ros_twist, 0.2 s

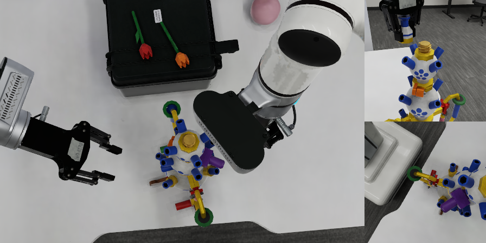R 328 -81 312, -3 4 -100, 83 56 -1, 30. L 295 138 276, -26 -80 -54, -96 26 9, 40. Camera 160 27 977, 27 -1 -96, -5 -100 0

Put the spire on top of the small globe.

right_twist: {linear: {x: -0.013, y: 0.057, z: 0.098}, angular: {x: 0.05, y: -0.04, z: 1.04}}
right_gripper: {position: 0.000}
left_twist: {linear: {x: 0.002, y: 0.001, z: -0.001}, angular: {x: 0.00, y: 0.00, z: 0.00}}
left_gripper: {position: 0.041}
